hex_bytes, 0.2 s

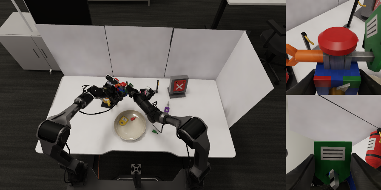R -62 779 561, -61 3 79, 35 90 24, 45. L -121 816 562, 54 68 49, 74 -10 -67, 48. Camera 1028, 1 83 55, 100 -1 0

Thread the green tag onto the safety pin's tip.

8057FB8008008008009B3800800800800800800A0C
